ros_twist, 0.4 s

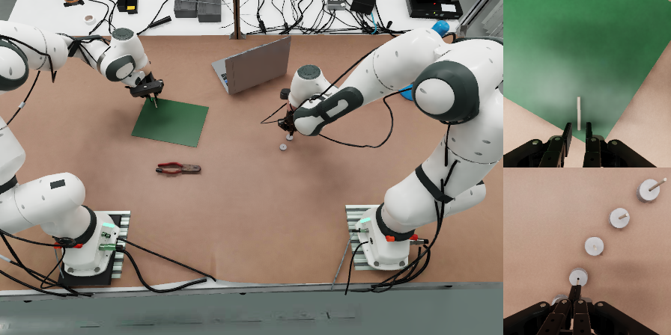R 383 -223 58, 0 0 -100, -1 -100 0, 3. L 593 377 21, -1 0 -100, -31 95 0, 22. Camera -222 -25 1076, 40 -3 -91, -3 -100 2

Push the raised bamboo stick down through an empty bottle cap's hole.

right_twist: {linear: {x: 0.001, y: 0.000, z: -0.005}, angular: {x: 0.00, y: 0.00, z: 0.00}}
right_gripper: {position: 0.000}
left_twist: {linear: {x: 0.000, y: 0.001, z: -0.004}, angular: {x: 0.00, y: 0.00, z: 0.00}}
left_gripper: {position: 0.021}
